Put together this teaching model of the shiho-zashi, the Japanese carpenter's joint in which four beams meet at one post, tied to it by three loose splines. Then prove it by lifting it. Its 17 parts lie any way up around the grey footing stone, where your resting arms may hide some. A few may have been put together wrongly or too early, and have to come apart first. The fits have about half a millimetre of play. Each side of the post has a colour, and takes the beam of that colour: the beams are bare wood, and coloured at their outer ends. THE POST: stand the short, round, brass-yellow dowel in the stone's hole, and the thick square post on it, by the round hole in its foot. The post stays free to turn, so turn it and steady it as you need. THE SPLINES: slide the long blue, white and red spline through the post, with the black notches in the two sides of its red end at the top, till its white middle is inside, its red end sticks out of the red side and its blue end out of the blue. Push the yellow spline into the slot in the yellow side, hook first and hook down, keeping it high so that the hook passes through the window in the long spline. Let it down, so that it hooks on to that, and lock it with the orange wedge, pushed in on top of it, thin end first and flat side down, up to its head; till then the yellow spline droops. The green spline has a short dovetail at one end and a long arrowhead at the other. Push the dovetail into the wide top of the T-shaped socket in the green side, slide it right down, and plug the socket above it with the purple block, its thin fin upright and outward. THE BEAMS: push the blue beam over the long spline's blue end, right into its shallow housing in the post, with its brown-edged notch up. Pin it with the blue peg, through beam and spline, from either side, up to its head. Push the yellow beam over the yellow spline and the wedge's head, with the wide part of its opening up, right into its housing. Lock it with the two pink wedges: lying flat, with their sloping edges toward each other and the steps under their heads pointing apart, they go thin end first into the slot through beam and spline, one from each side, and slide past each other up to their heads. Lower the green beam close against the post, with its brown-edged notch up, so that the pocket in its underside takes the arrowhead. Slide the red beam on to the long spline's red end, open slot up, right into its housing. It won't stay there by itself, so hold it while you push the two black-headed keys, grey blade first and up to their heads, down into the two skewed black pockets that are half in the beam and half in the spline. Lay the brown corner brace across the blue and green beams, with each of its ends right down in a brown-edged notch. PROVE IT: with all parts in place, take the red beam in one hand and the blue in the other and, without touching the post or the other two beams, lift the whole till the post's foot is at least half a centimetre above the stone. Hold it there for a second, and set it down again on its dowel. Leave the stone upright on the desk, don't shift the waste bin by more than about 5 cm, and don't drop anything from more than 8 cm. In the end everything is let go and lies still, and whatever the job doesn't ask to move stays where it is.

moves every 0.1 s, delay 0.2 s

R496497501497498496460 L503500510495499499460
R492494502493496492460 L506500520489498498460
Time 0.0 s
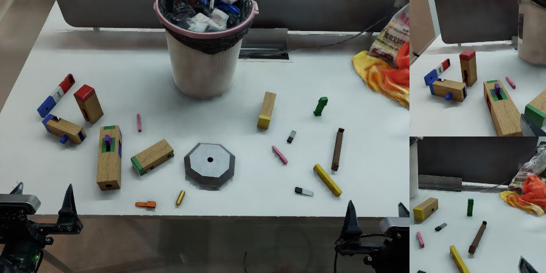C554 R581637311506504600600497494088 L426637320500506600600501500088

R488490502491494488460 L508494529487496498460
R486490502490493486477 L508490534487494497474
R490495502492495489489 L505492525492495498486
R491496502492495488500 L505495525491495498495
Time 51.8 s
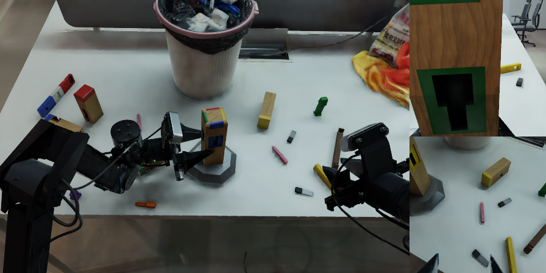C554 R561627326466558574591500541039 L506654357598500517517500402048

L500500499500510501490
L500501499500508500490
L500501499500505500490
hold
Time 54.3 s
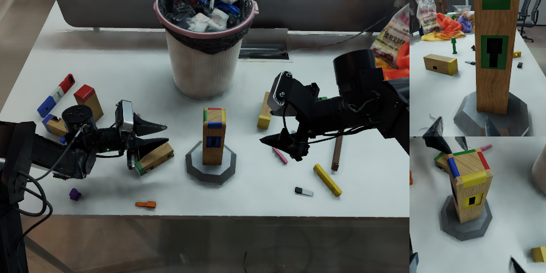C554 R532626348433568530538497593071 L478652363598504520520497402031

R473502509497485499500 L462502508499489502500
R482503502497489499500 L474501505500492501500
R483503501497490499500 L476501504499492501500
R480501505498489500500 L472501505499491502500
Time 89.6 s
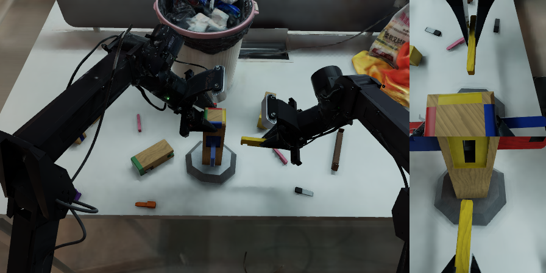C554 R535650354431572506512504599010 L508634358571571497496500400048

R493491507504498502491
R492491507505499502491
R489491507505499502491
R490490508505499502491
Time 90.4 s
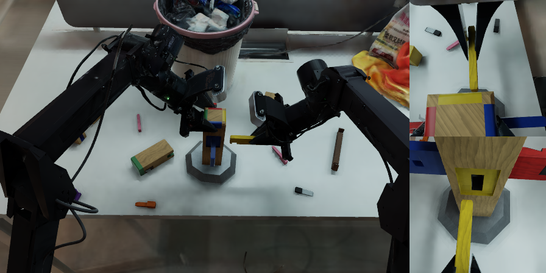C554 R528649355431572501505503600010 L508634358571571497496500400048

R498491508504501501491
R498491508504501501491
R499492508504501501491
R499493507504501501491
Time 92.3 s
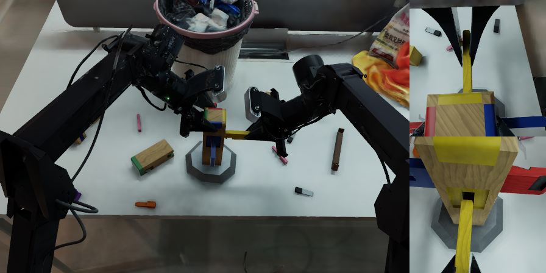C554 R526647357430571504505500600010 L508634358571571497496500400048

hold
hold
hold
hold
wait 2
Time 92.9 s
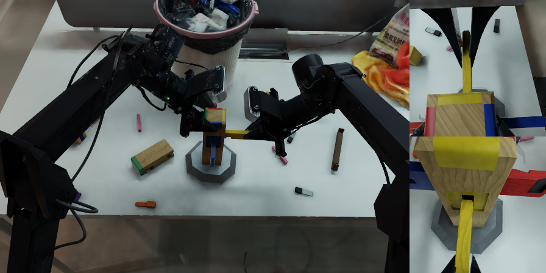C554 R525647357430571504505500600010 L508634358571571497496500400048

hold
R499501500
R498501500
R496501500
R495501500
R496501500
R496500500
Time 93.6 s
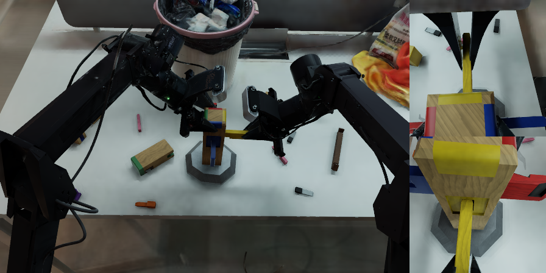C554 R524646357429571504505500600010 L508634358571571497496500400048

R496500501
R497500500
R498500500
hold
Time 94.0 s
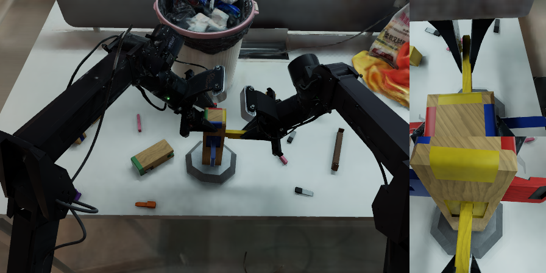C554 R523646357430571504505500600010 L508634358571571497496500400048

hold
R497500500
R495499500
R493499500
R492499500
R491499500
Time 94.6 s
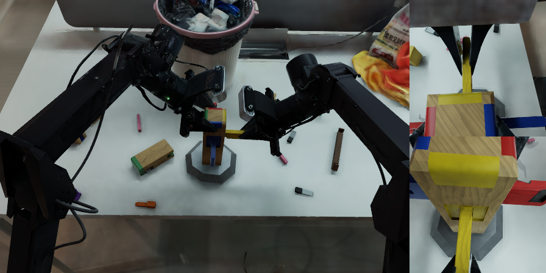C554 R522646357430571504505500600010 L508634358571571497496500400048

R491499500
R491499500
R491499500
R493500500
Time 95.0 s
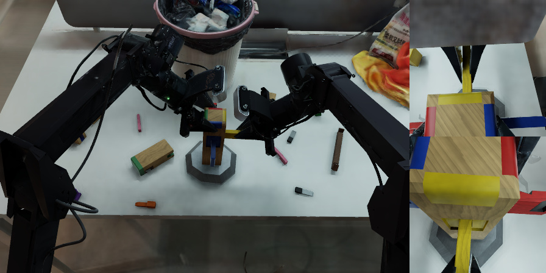C554 R520646357430571504505500600010 L508634358571571497496500400048

R496500500
hold
hold
hold
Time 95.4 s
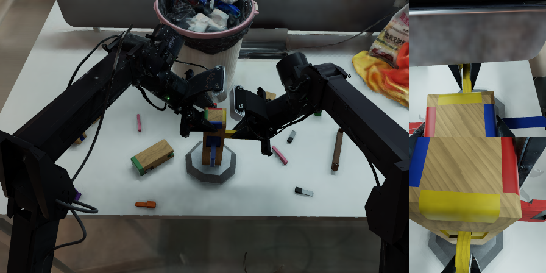C554 R518646357430571504505500600010 L508634358571571497496500400048

R498500500
R496500500499500501491
R496500500
R497500500
R498501500
R498501500
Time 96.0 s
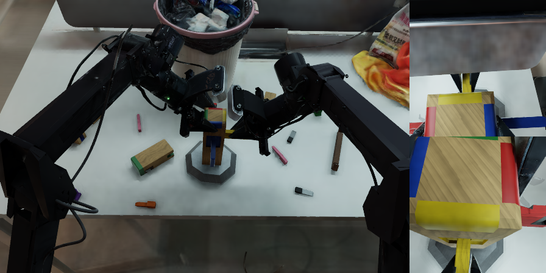C554 R517647357429571503505501600010 L508634358571571497496500400048

R499503500
R499504500
R499506500
R500507500
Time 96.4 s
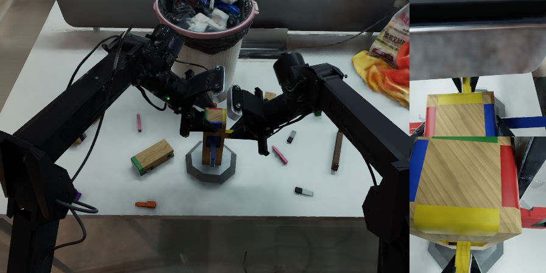C554 R517647357429570503505501600010 L508634358571571497496500400048

R500506500
R500504500
R500504500
R500504500
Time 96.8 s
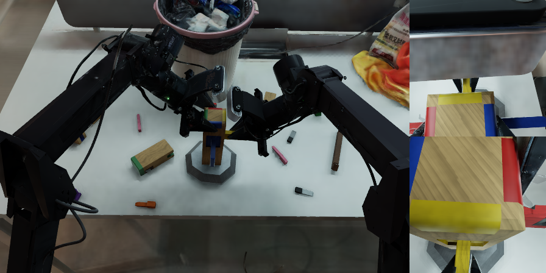C554 R516648357429570503505501600010 L508634358571571497496500400048

R500503500
R500502500
R500502500
R500502500
R500502500
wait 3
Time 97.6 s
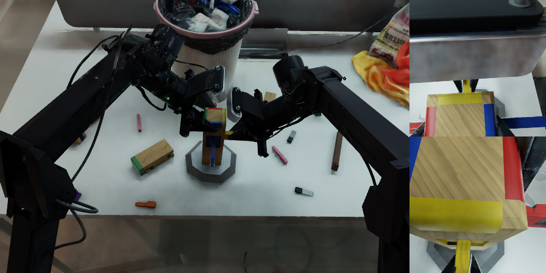C554 R516648357429570503505501600010 L508634358571571497496500400048

hold
R500501500500500503491
R500501500500499506491
R500501500500499508491
R500501500500500509491
R500501499500500509491
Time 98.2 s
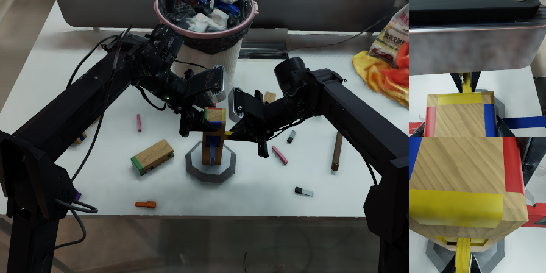C554 R516648357426567503505501600010 L508634358571571498496500400048

R500501499500500508491
R499501499500500508491
R499501499500500508491
R499501499500500505491
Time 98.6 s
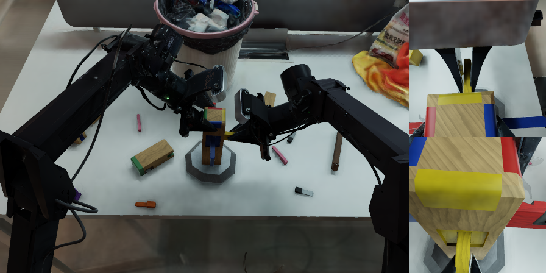C554 R516649357418558504505500600010 L508634358571571498496500400048

hold
hold
hold
hold
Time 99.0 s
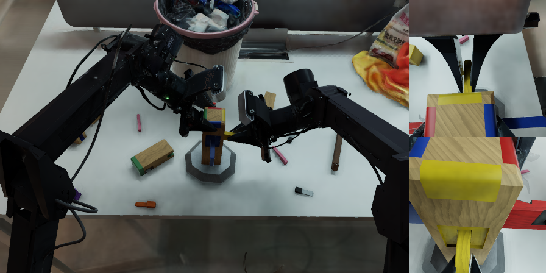C554 R516649358415553504505500600010 L508634358571571498496500400048

R500500500
R501499500500501501491
R500499500500501501528
R500499500500501500528
R501498500500500500521
R505497502
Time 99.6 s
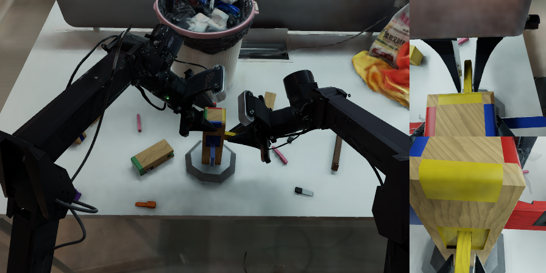C554 R515650357415552504505500600024 L508634358571571498496501400048

R506497503
R504497502
R502497501
R500498499
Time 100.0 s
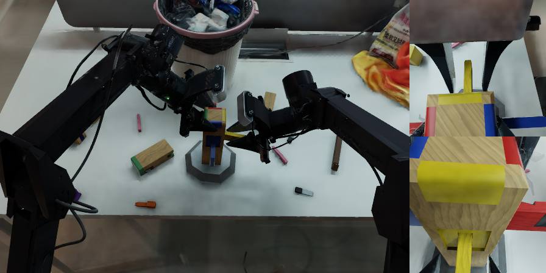C554 R516650357415552505506501600036 L508634358571571498496501400048

hold
R509487499
R519476499
R516473485502498499500
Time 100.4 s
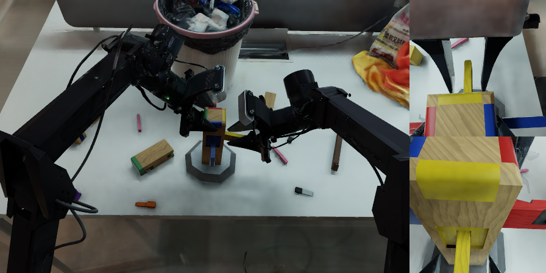C554 R516649357415553504506501600036 L508634358571571498496501400048

R506477470504495497500
R498484467505494496500
R496492467505494494500
R496497465505495492500
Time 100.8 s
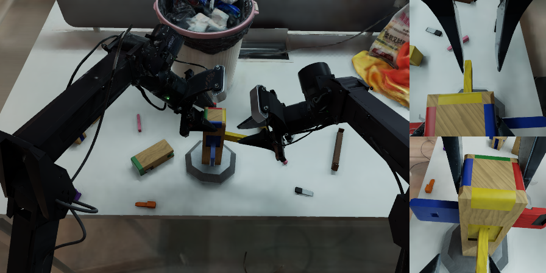C554 R520640351415553503502498600036 L508634358571571498496501400048

R494497462506494491500
R491498463507494490500
R489500465508494490500
R487502466509495490500
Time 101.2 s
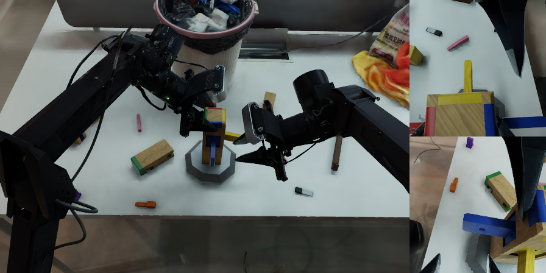C554 R517637338420560500494492599036 L508634358571571498496501400048

R483502470509494492500
R479501473509494494500
R478503473508494495500
R477507475507495496500
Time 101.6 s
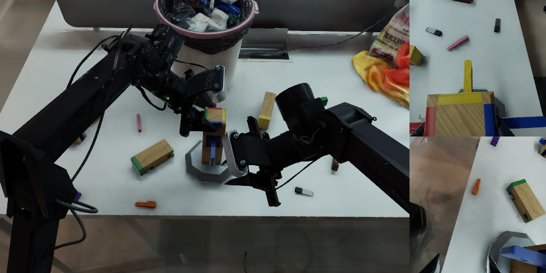C554 R511637324427568499483483597036 L508634358571571498496501400048

R475511478507496498500
R476513480506498499500
R475517495502504499500
R474522509498509500500
